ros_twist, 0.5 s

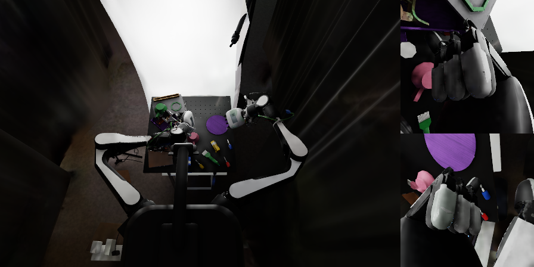R 429 -294 100, -19 -24 -95, -6 -96 26, 57, tips 35 111 72, 37 30 78, 23 74 6, 39 72 -7, 54 70 -19. L 446 60 107, 4 40 -91, 71 -65 -26, 58, tips 34 -115 76, 35 -32 80, 19 -74 13, 34 -73 -1, 48 -73 -14. Camera -162 -47 1163, 46 -2 -89, -7 -100 -1

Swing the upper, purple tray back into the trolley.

right_twist: {linear: {x: 0.000, y: 0.000, z: 0.000}, angular: {x: 0.00, y: 0.00, z: 0.00}}
right_gripper: {position: 0.064}
right_thumb: {thumb_x: 0.000, thumb_y: 0.000, thumb_z: 0.000}
right_index: {index_x: 0.000, index_y: 0.000, index_z: 0.000}
right_middle: {middle_x: 0.000, middle_y: 0.000, middle_z: 0.000}
right_ring: {ring_x: 0.000, ring_y: 0.000, ring_z: 0.000}
right_little: {little_x: 0.000, little_y: 0.000, little_z: 0.000}
left_twist: {linear: {x: 0.030, y: 0.019, z: 0.000}, angular: {x: 0.00, y: 0.00, z: -0.16}}
left_gripper: {position: 0.064}
left_thumb: {thumb_x: 0.000, thumb_y: 0.000, thumb_z: 0.000}
left_index: {index_x: 0.000, index_y: 0.000, index_z: 0.000}
left_middle: {middle_x: 0.000, middle_y: 0.000, middle_z: 0.000}
left_ring: {ring_x: 0.000, ring_y: 0.000, ring_z: 0.000}
left_little: {little_x: 0.000, little_y: 0.000, little_z: 0.000}
